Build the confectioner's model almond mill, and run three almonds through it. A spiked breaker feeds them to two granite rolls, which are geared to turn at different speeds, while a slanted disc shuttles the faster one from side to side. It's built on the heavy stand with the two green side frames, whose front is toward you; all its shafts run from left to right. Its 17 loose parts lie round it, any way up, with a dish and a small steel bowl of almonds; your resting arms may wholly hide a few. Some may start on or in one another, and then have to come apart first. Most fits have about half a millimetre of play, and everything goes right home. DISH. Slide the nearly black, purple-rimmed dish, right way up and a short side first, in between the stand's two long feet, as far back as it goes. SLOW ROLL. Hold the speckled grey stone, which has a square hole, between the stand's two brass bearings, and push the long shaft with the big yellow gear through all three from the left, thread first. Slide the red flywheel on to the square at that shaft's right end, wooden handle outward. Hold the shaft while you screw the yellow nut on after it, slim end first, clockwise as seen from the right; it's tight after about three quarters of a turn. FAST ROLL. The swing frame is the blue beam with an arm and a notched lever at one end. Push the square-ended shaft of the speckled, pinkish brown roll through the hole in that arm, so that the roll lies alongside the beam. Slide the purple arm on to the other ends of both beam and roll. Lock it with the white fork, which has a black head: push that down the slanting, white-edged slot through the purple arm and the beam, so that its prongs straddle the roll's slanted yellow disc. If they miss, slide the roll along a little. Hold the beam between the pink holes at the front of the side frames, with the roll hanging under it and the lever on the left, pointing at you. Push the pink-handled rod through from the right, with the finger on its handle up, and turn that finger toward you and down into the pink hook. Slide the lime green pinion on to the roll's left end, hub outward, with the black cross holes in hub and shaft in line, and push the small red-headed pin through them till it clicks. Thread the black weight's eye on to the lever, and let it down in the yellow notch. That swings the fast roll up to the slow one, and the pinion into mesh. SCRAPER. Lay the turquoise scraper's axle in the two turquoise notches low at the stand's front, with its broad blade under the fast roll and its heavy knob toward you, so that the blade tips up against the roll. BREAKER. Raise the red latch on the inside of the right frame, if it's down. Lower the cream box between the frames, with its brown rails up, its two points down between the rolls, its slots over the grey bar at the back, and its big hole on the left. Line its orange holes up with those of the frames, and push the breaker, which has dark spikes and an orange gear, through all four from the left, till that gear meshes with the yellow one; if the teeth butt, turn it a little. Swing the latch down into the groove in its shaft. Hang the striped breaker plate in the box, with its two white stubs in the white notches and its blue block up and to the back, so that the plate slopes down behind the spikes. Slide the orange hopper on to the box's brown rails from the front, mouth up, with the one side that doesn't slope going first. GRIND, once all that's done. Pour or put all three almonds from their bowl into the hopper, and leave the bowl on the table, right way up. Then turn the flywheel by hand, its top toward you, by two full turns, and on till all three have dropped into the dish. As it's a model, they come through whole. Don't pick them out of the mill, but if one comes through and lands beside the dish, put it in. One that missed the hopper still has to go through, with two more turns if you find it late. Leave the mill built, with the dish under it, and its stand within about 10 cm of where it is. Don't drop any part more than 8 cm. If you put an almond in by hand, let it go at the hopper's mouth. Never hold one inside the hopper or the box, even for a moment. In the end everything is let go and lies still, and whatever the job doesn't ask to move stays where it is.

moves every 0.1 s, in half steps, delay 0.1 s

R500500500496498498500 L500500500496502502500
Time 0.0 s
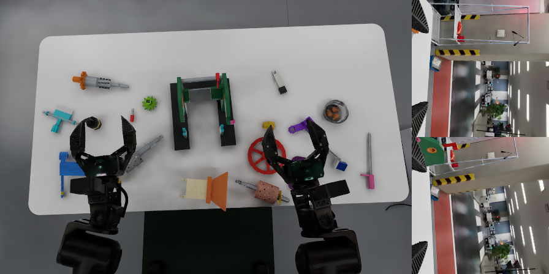C580 R545666296481503598597513518095e565652146 L429667300489504599599498511095e418655151

R500500500490496495500 L500500500492506503500
R508498499485492490500e578484508 L496498498485512507500
R513498495481488486500e601478512 L494498495481514508500e441478504
R519496490478484482500 L487492493477516510500e431474507
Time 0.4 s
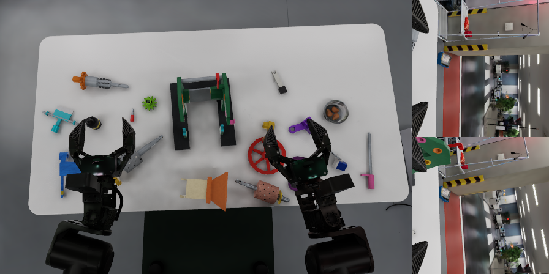C580 R546668295475518595597510524095e576650148 L430668299498517598600502502095e411652152

R529496487474486481500 L485494490473520511500
R546494484474486479500 L477490486475520512500
R554490485476484480500 L472490483475518512500
R564490486476484480500 L468492481475518514500
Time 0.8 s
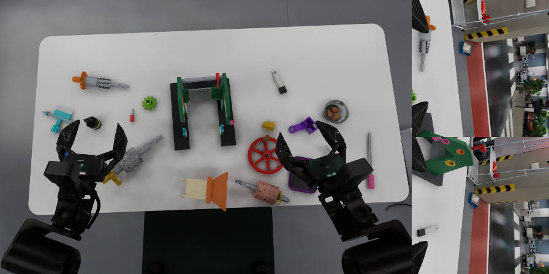C580 R553669291468539587594505532095e589645153 L427670296509536593599506488095e399647154

R568490485476486480500 L466488483475520514500
R572490483476486480500 L462490482475518512500
R570490483476486480500 L459488484477518514500
R572492485476486480500 L462490482475518514500
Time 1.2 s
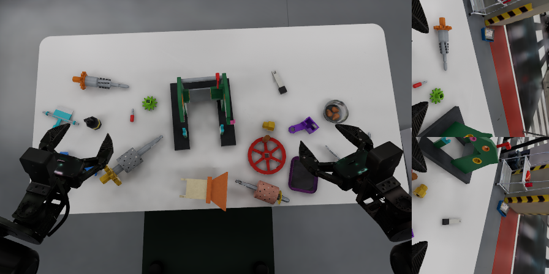C580 R565670286465560572590500543095e603638161 L422670290519555581595509471095e388640160

R566494486476486482500 L459490484475518512500
R545494494485494488500 L470490495487510509500
R536494498487494489500 L472494495487508509500
R533500489483490488500 L479502484481512506500
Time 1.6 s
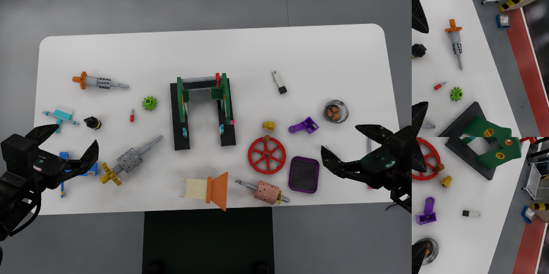C580 R574670283466573560586499550095e614628170 L418670287524568569591509459095e379632168

R537496494485490488500 L473494493485510509500
R529500493483492488500e539436536 L477498492483510508500
R525500494483492488500e536434538 L481498492483512506500
R522498496487492489500 L482498494487510507500e467440527
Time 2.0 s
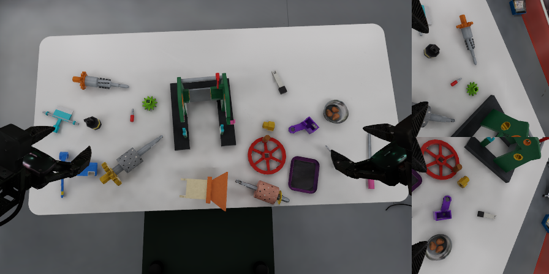C580 R581670281469583547582499557095e621617177 L413669284527578557586507450095e372622175

R517500496489494491500 L484500494487508505500e472442521
R512502497487492491500 L483502492483510506500
R510500497485492490500 L485502490479514508500
R510500499487494493500e517432536 L486500495483512508500
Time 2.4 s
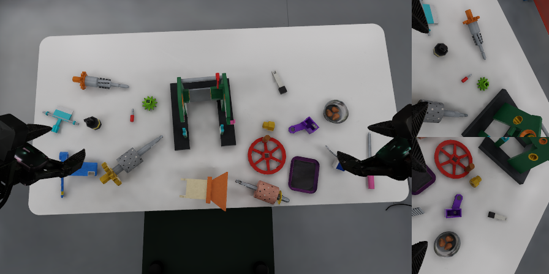C580 R582670280471588537579500561095e625606184 L411670282528585545581504442095e367607182

R508498501491494493500e515430532 L488500499485510509500e482406542
R508502499491494491500 L492500497481512508500e485354551
R504506496492498495500 L484500500483510508500
R506502501 L488508497487508509500
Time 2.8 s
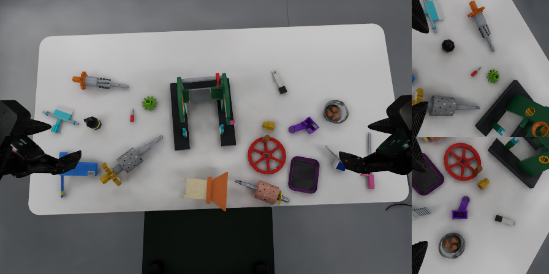C580 R583670279474591531577501563095e627597189 L410669282527590533576501435095e365588190

L494508495492502503500e510424523
L496502500e507442513
L482500500
L494500501
